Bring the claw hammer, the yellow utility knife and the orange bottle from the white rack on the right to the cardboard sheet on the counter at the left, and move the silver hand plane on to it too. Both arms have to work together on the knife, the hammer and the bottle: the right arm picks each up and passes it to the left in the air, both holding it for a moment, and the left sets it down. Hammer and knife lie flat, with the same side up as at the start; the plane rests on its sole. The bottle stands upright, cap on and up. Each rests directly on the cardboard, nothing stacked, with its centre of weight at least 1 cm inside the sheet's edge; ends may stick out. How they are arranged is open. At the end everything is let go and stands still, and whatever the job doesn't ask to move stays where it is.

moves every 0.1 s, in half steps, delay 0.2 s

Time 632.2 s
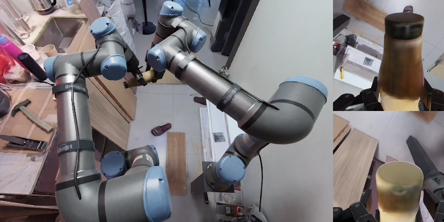C559 R482650387470594484546500411076 L473650383529595515454500589056

hold
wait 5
R504488501500500500507
R507476503500500500507
R509468506502500500507
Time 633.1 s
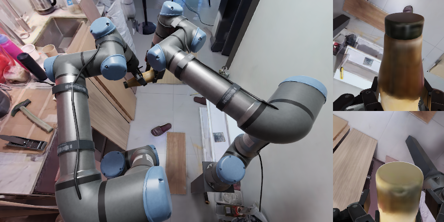C559 R482650387470594484546499411077 L473650383529595515454500589055

R509468506
R506478503
R508474502 L496494501
R510474502 L494486501
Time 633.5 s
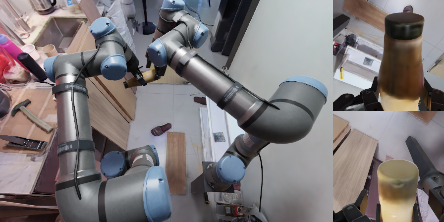C559 R483644388470594484546500411083 L473650383529595515454500589055

R511468504 L492480500
R511468504 L492480498
R510474502 L492484498
R510474502 L492484498
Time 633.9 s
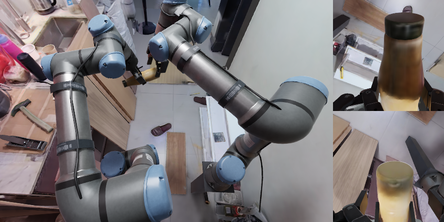C559 R485640389470594484546500411083 L472647383528595515454500589055

R510474502 L492484500
R511468504 L490480500
R511470504 L490480500
R509474504 L492484498
